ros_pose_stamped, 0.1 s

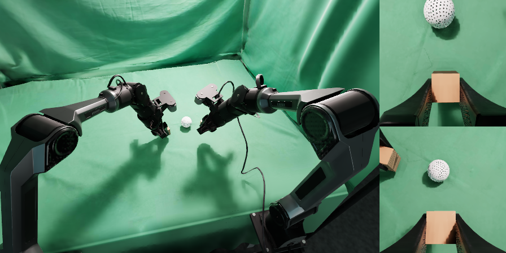R 336 -179 78, 44 32 -84, 55 -83 -2, 29. L 369 -34 39, 12 -37 -92, -95 -32 1, 29. Camera -160 -19 664, 64 -13 -76, -21 -98 0
right_pose: {position: {x: 0.3357, y: -0.1793, z: 0.0776}, orientation: {x: -0.919, y: -0.275, z: -0.266, w: 0.092}}
right_gripper: {position: 0.0288}
left_pose: {position: {x: 0.3695, y: -0.0338, z: 0.0391}, orientation: {x: 0.799, y: -0.569, z: 0.156, w: 0.117}}
left_gripper: {position: 0.0287}

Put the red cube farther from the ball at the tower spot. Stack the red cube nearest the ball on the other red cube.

right_gripper: {position: 0.0183}
left_pose: {position: {x: 0.3639, y: -0.0119, z: 0.0847}, orientation: {x: 0.803, y: -0.563, z: 0.155, w: 0.116}}
left_gripper: {position: 0.0185}
